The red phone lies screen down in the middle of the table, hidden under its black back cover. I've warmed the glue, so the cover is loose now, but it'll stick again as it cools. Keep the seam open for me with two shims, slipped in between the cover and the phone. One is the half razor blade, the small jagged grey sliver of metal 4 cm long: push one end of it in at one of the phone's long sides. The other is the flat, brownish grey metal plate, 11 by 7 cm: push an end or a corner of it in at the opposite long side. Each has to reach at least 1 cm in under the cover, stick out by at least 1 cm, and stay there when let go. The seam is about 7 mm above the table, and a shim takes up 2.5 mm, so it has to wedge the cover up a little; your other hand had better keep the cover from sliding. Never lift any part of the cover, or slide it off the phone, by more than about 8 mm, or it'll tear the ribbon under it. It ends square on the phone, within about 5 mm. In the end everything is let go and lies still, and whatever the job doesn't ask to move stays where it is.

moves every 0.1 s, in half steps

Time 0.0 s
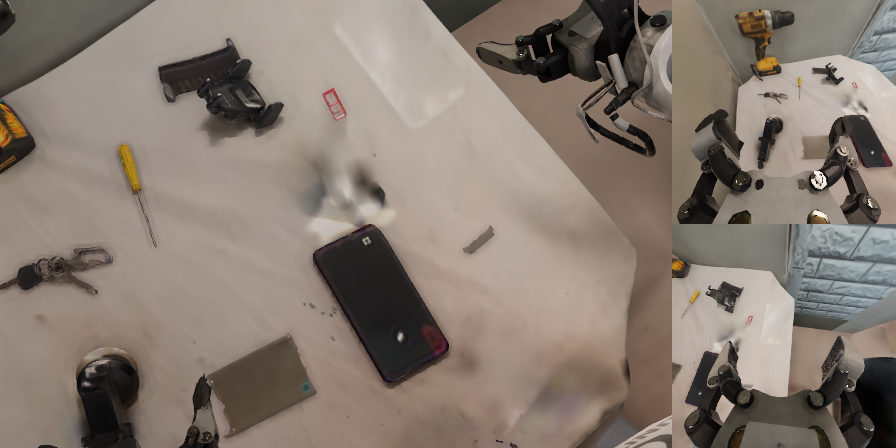C574 R546689354446557562575499566121e627686262 L457689263459530586591502542120e521663139

R500510487499486492492 L514508511497500490489
R499520472499472484492 L526518522495500481489
R503524470499468482487 L533516530496500479482
R504528468499466482491 L533514530496500479488
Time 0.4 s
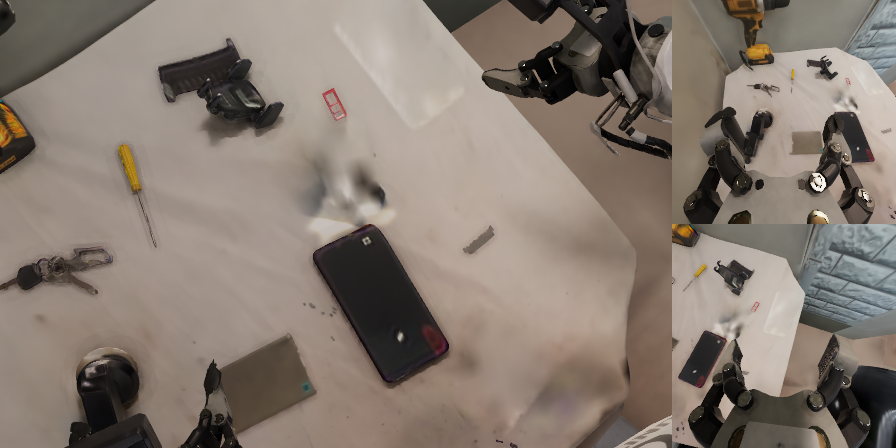C574 R545693348441563551560493580108e632684265 L462694267464539584590492543103e521665143

R503526470499466482486 L533516530494500478482
R503528470497468480490 L531516531496498479488
R503526470499468482486 L531516531496498479482
R501526468499466482491e535476539 L534520531494500478488
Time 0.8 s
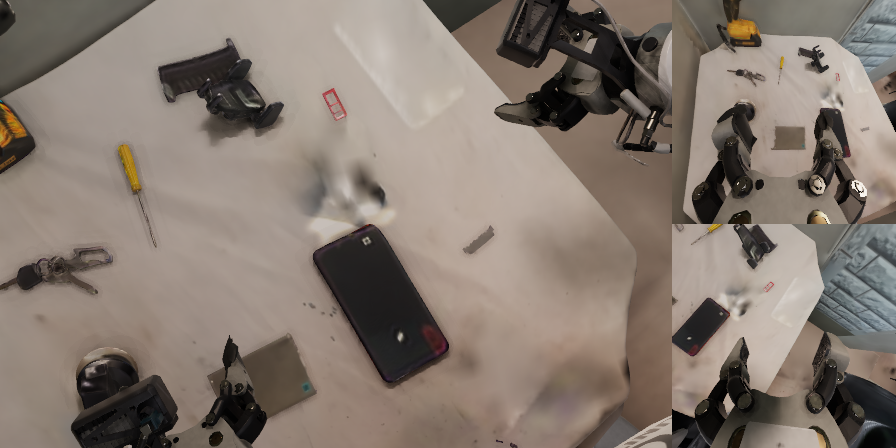C574 R545698341439571535538488592092e638681270 L468698272470549582588480544081e522670149

R501528468499466482487e535472547 L533520530494500478482
R502528471500466480491 L533522530495500476487
R501528468499468482487 L533524530495500476482
R500526470499468482491 L533524530494500478488
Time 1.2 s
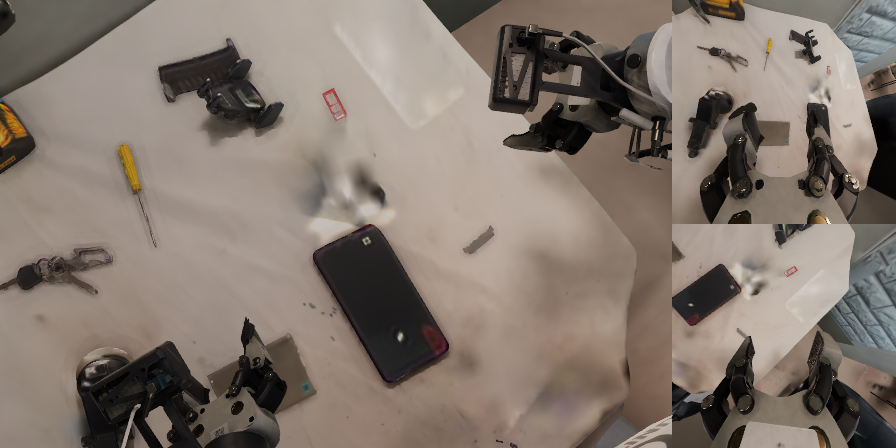C574 R545704334442579519512485598076e642676279 L475704277479557579583468546059e523674156

R501530468499466482487e519466552 L533526530496500479482
R500530470499466482491e519462557 L533526530496500479488
R505532471500466480487 L533530530494498478482
R500530470499466482491 L533530533494498478488
